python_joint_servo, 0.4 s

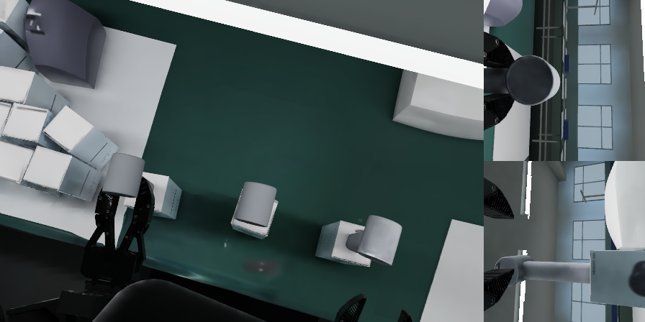R joints 49 -28 26 -89 -147 65 72, 134 -222 279, 97 -10 21, 10 99 0, 63. L joints 41 46 -40 -112 -7 -39 68, 215 216 283, 99 11 0, 11 -99 0, 31. Camera 159 12 964, 20 6 -98, 27 -96 0
right.servo_j([0.847, -0.493, 0.459, -1.551, -2.560, 1.131, 1.265])
right.gripper.move(0.063)
left.servo_j([0.721, 0.798, -0.704, -1.949, -0.122, -0.677, 1.191])
left.gripper.move(0.031)

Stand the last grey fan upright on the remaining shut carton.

right.gripper.move(0.064)
left.servo_j([0.711, 0.787, -0.708, -1.924, -0.122, -0.692, 1.186])
left.gripper.move(0.000)
